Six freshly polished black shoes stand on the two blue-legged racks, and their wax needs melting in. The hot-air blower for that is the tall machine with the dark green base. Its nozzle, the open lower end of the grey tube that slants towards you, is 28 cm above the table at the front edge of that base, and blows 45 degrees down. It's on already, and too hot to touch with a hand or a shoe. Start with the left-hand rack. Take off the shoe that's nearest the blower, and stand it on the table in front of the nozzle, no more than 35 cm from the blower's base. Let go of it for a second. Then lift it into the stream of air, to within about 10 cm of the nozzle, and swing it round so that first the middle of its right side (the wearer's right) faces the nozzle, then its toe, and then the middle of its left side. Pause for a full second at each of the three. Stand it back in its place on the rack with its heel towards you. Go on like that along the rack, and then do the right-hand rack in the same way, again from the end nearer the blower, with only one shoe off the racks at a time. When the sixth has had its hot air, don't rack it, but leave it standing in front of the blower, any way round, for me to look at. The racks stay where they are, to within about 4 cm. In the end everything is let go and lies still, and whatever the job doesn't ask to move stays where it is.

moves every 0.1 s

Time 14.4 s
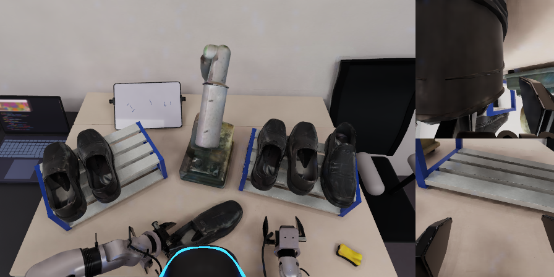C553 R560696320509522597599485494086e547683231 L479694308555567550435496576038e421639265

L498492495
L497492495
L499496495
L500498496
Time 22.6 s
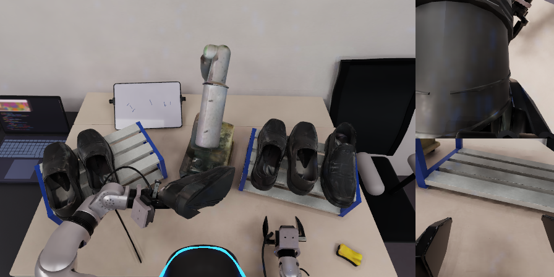C553 R560696320509522597599485494086e547683231 L484658315594532508479577439006e426637274

L499514485510501498494
L498521486516501497494
L499523490520500496494
L500523495522500495494
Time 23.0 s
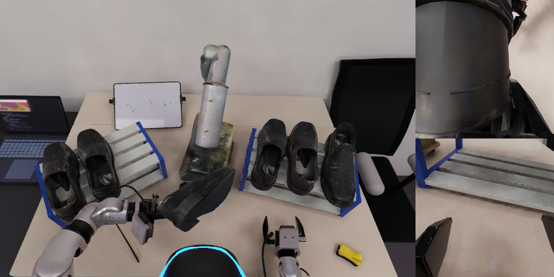C553 R560696320509522597599485494086e547683231 L483665311596525514484587454006e424641271

L500523497524499496494
L501522498524499497494
L501521499525497498494
L502518499525495499494
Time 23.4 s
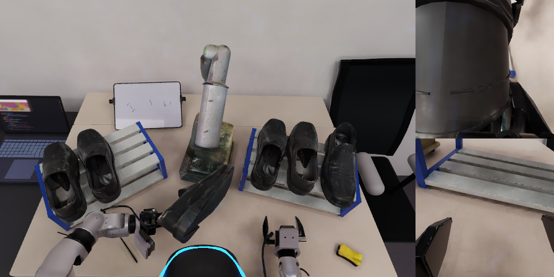C553 R560696320509522597599485494086e547683231 L483673310596516522488597479006e422646268

L501517500524492499494
L499514499524491500494
L497513498524490501494
L495510494524490502494
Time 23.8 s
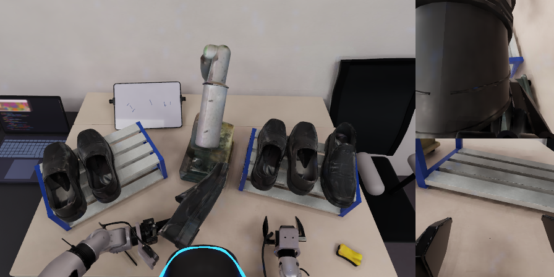C553 R560696320509522597599485494086e547683231 L482679308593510535489599502006e421649263

L494508493524490502494
L492505490524491502494
L491503488524492503494
L494500491517495502494
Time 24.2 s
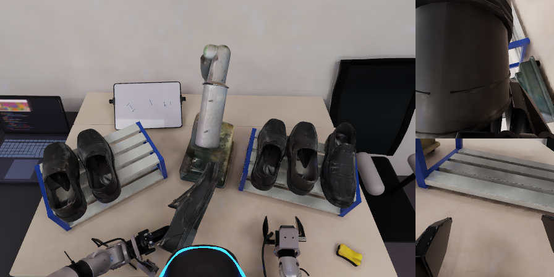C553 R560696320509522597599485494086e547683231 L479681306589503545484596523006e419649257

L494498491514496502494e498501488
L493499490511497502494
L492499490511496503494
L496495494510498502494
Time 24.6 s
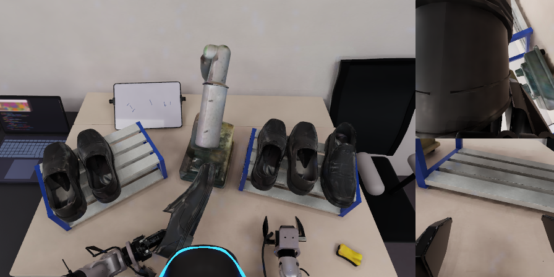C553 R560696320509522597599485494086e547683231 L476681303586499550480591536006e419648254

L497497493508498501494
L496499493507498502494
L495499492507498502494
L495499491506499502494
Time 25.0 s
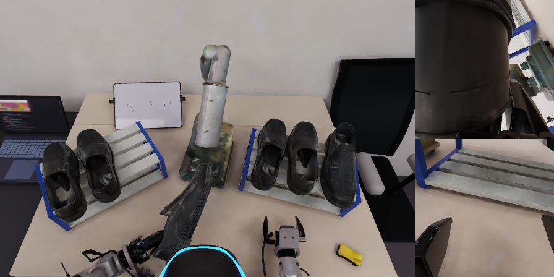C553 R560696320509522597599485494086e547683231 L475680302585497552477588542006e418647252

L496500492505499501494
L498501493
L500502494
L501503495
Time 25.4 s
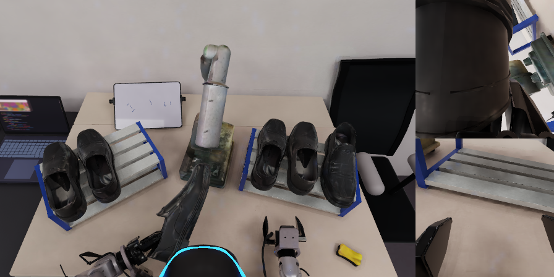C553 R560696320509522597599485494086e547683231 L473679302585495553476586545006e418646252

L501503495
L501503495
L501503495
L501502496
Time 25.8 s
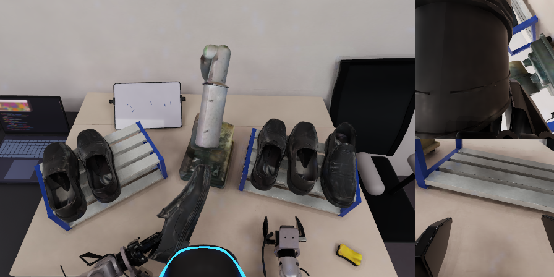C553 R560696320509522597599485494086e547683231 L473679301585496553476586545006e418646252

L501501497
hold
hold
hold
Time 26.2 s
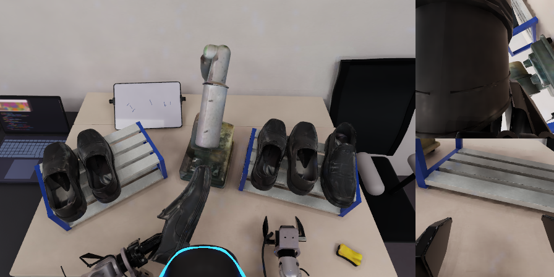C553 R560696320509522597599485494086e547683231 L474679300585495553476586545006e418646251

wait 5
L506498509504503504494
L513496518507505507494
L519491526511508512494
L521489529513508515494
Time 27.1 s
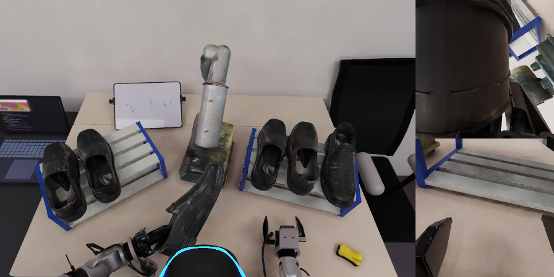C553 R560696320509522597599485494086e547683231 L479677306589499546472579555006e419648255

L520484530514508517494
L518480531514507517494
L514473530514505517494
L512469528514504517494
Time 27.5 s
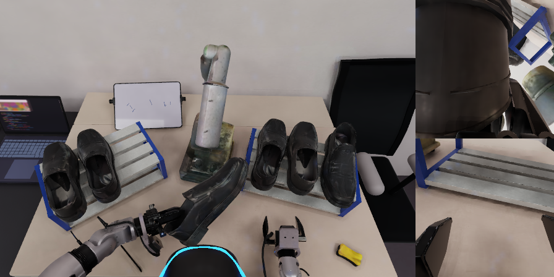C553 R560696320509522597599485494086e547683231 L485672314592510538465564569006e420648262

L508465524515503518494
L507464521515502518494
L504465515514501518494
L503466511514501518494
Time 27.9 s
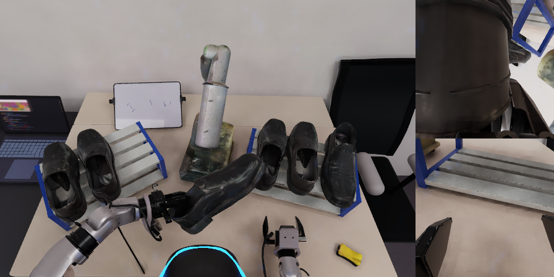C553 R560696320509522597599485494086e547683231 L489660320590527535457539581006e422642268

L501467507514500518494
L499467506514499518494
L497468503514498518494
L495469501514498519494
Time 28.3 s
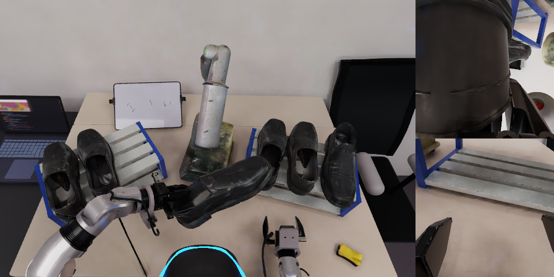C553 R560696320509522597599485494086e547683231 L489652320583541537453519586006e424636270

L491471497514497519494
L488472495514496519494
L486476491514496518494
L484479489514495518494
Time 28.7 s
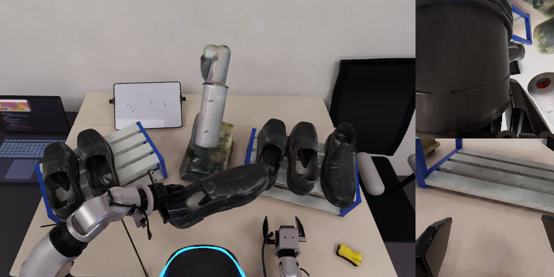C553 R560696320509522597599485494086e547683231 L485643316570556545452490587006e425629269

L483485488514494518494
L483490487513494518494
L486499491513495518494
L488505496513495519494
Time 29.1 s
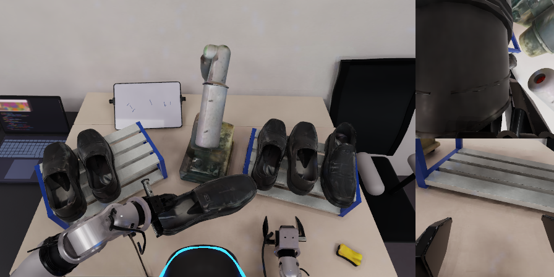C553 R560696320509522597599485494086e547683231 L480643310553565555455467583006e425625267

L493510506514495518494
L497513513515495518494
L500512522515495518494
L501508525515495516494
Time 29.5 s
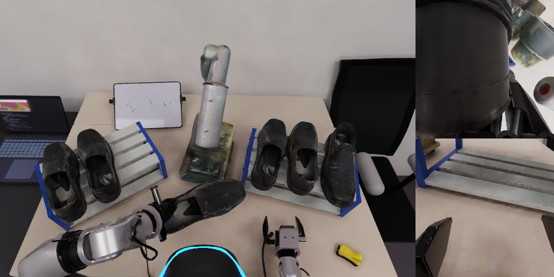C553 R560696320509522597599485494086e547683231 L480649312538567563463448577006e427623270

L499500523512495510494
L500495520511496508494
L504490519511497508494e514486508
L506488520511498507494e515484507
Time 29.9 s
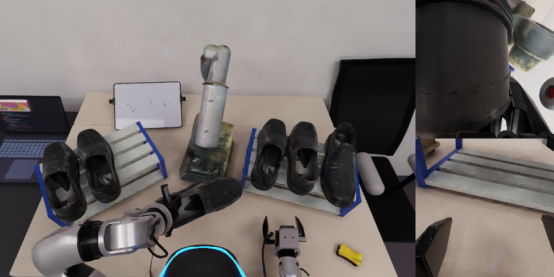C553 R560696320509522597599485494086e547683231 L482652316528566570473436572006e432621276

L503489519509496505495
L503491516507497503494
L504487514507498503494
L504485514508498503494
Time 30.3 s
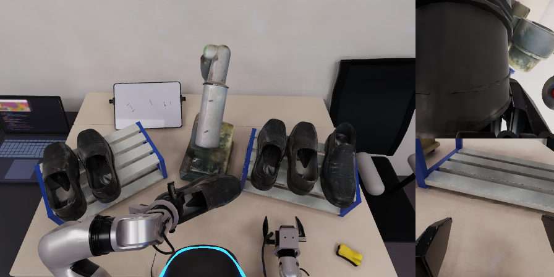C553 R560696320509522597599485494086e547683231 L483652319524566571478433571006e436618278

L505484514509498504494e512486500
L504484513508498503494e510485498
L502486512507497501494
L500490511505497499494
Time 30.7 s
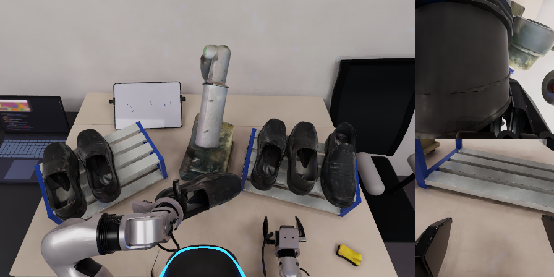C553 R560696320509522597599485494086e547683231 L485651320522565572482430569006e439615278

L499489510506497498494
L500487510506497498494
L500487510506497498494
L500487509506497498494
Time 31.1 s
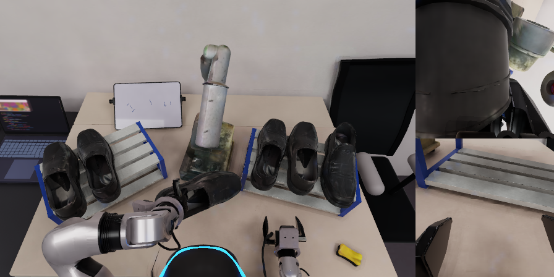C553 R560696320509522597599485494086e547683231 L485650321521565573481429568006e439614278

L499489507506498498494
L500493504504499499494
L500496502
L501497501
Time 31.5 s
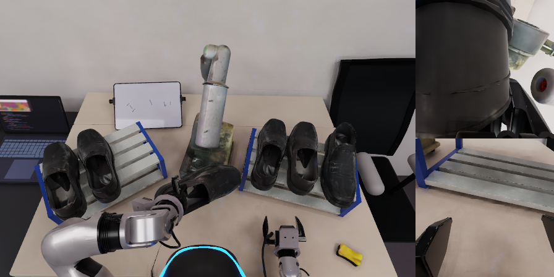C553 R560696320509522597599485494086e547683231 L484648322521562576479427565006e439614278

hold
hold
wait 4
L490504495498497496494
L479507491496494492494
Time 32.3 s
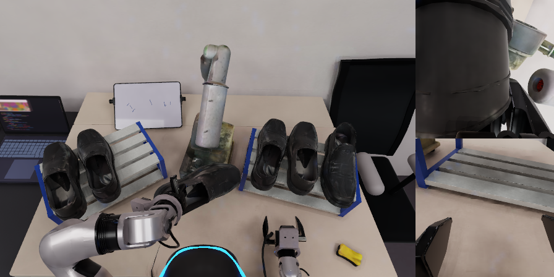C553 R560696320509522597599485494086e547683231 L482648322520561577475427564006e437615276

L470510489495489488494
L471513489495488487494
L471513489496486487494
L471514489496485487494
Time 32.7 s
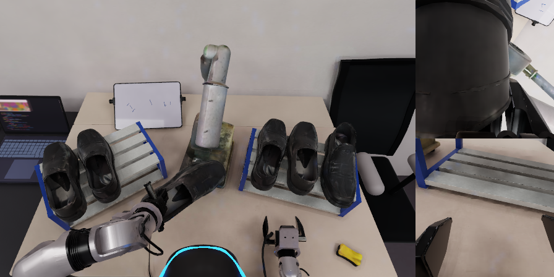C553 R560696320509522597599485494086e547683231 L472650319518560578456434561006e429619269

L473514488495484487494
L474513487495483487494
L475511487495483488494
L476511486495482488494
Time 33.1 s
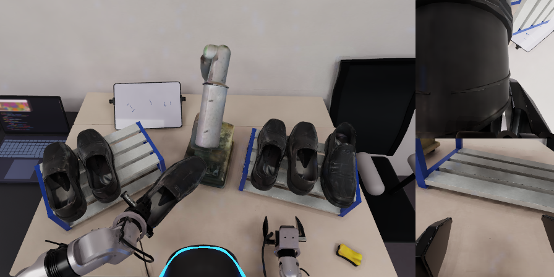C553 R560696320509522597599485494086e547683231 L460652315508560580432444548006e423624259

L478509489495482489494
L480508491495482489494
L481505495495481489494
L480503499496480489494
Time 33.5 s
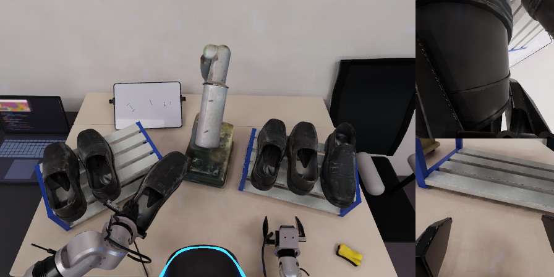C553 R560696320509522597599485494086e547683231 L452653313496561579417454531006e422626254

L487501505496480488494
L493499510497481487494
L500499522497481486494
L502499532497481487494
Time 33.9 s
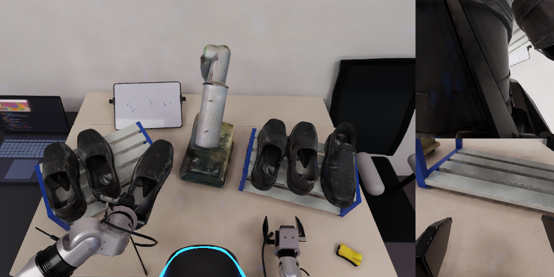C553 R560696320509522597599485494086e547683231 L449651318486563577407465512006e423625258

L502501526497486490494
L503502526499487491494
L505502530499486490494
L510502532500488490494
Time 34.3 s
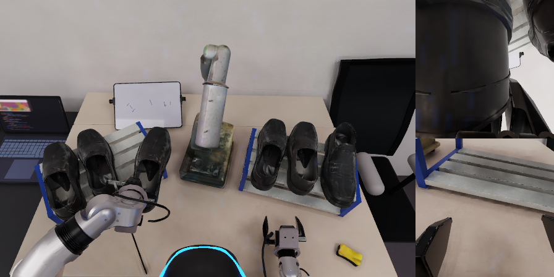C553 R560696320509522597599485494086e547683231 L451651328481565574404472499006e426622267

L499501534501484490494
L491502535502481491494
L491502525502486494494
L485501523502485494494
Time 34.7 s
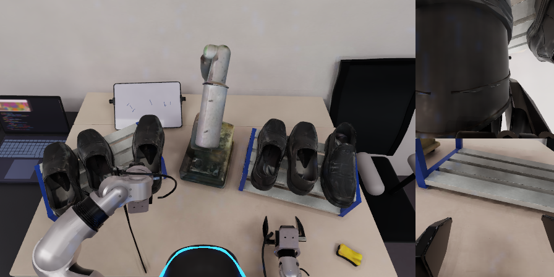C553 R560696320509522597599485494086e547683231 L449652340471565570404481479006e432622277

L480502524502483494494
L478503528503480492494
L476503527504478492494
L477502523504479492494
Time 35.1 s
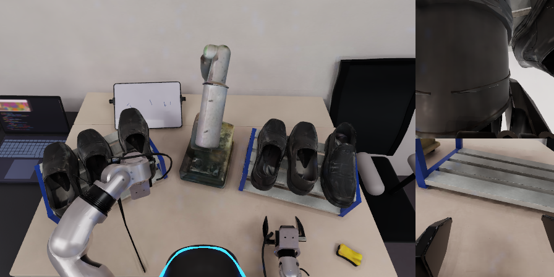C553 R560696320509522597599485494086e547683231 L441653348459565564411487456006e436624282

L479502520504480493494
L485508513503486494494
L492514508502492496494
L496515504502496497494
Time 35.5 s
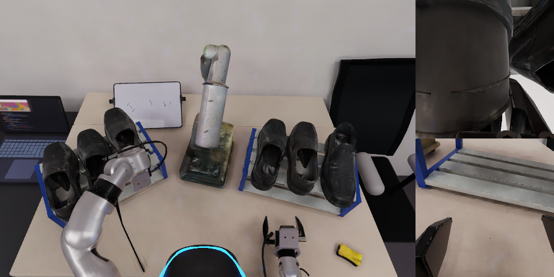C553 R560696320509522597599485494086e547683231 L436657352452566557420492441006e440626286

L501512504
L503509503
L504508502
L504508501
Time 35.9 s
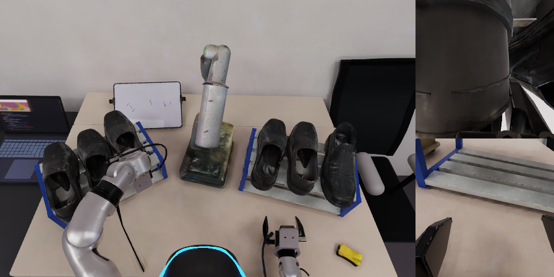C553 R560696320509522597599485494086e547683231 L435661353451566557420493440006e439628286

L503507501
L502507501
L502505502
L503502502
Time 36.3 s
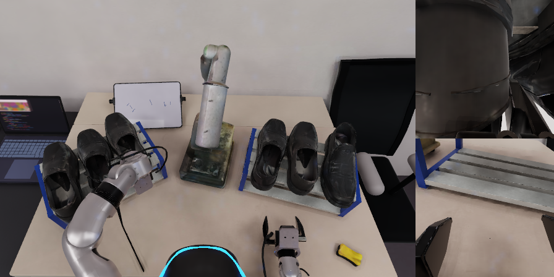C553 R560696320509522597599485494086e547683231 L435663353451566557420493440006e439629286

L503501501
L503501501
L503501501
L503501501
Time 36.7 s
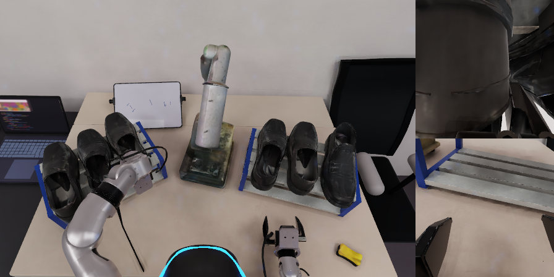C553 R560696320509522597599485494086e547683231 L435663353451565558420494440006e439629286

L503501501
L503501500
L503501500
L502501500
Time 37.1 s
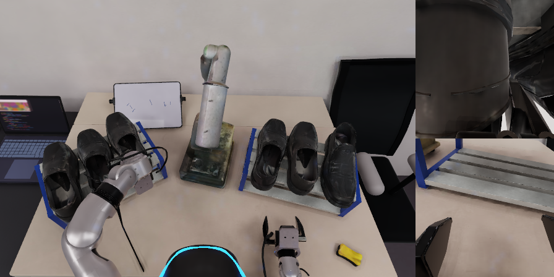C553 R560696320509522597599485494086e547683231 L436663353452565559420494440006e439629286

hold
L501494499499501500520
L502488498499501499520
L502479493498500499515
